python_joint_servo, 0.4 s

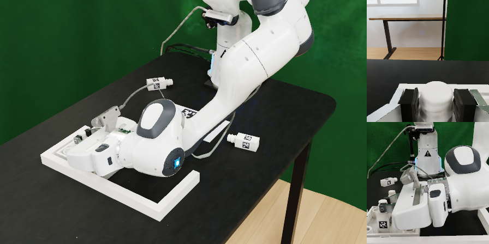R joints 60 81 -61 -103 -18 128 -12, 599 -113 97, -1 -99 -13, -100 1 0, 24. Camera 1278 619 770, -71 -45 -55, -54 84 0
arm.servo_j([1.044, 1.416, -1.061, -1.799, -0.315, 2.225, -0.214])
arm.gripper.move(0.024)

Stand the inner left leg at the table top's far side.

arm.servo_j([1.015, 1.412, -1.030, -1.771, -0.336, 2.213, -0.188])
arm.gripper.move(0.000)
